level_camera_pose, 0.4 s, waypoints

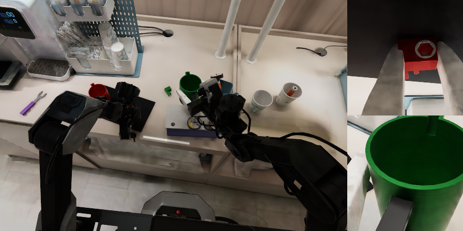R 52 543 382, -51 19 84, 86 0 52, 70. L -178 742 390, -1 89 46, -100 0 -2, 26. Camera 762, 0 89 45, 100 0 0
R513636346449519584586500552070 L456686348499589546400500498026

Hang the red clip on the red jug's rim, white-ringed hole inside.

R513636346449519584586500552029 L455680347498589546400500497000
